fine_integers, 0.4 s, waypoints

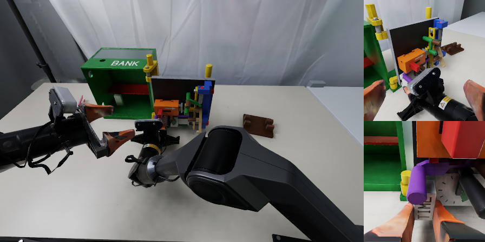R 407 73 35, 96 -5 -27, -6 -100 0, 22. L 278 146 195, 62 -73 -27, -76 -64 -2, 99. Camera -14 -12 481, 72 0 -70, 0 -100 0
40705,7263,3469,24743,-758,18837,2188,27797,14554,19546,19584,-9266,15048,9941

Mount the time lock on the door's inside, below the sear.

40758,6697,3512,24599,-915,18873,0,27794,14555,19533,19587,-9271,15044,9937
